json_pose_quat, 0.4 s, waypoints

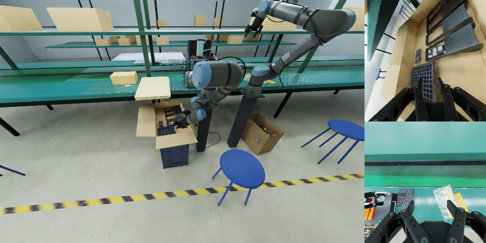R 370 -276 1153, 46 0 -89, -2 -100 -2, 88. L -112 531 536, 44 60 -67, 8 -77 -64, 44. Camera -926 608 1254, 77 -13 -63, -17 -99 0
{"right": {"position": [0.370, -0.276, 1.153], "rotation": [0.005, -0.972, 0.012, -0.236], "gripper": 0.088}, "left": {"position": [-0.112, 0.531, 0.536], "rotation": [0.339, -0.913, 0.041, -0.225], "gripper": 0.044}}

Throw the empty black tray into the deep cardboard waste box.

{"left": {"position": [-0.112, 0.540, 0.515], "rotation": [0.344, -0.910, 0.045, -0.225], "gripper": 0.045}}
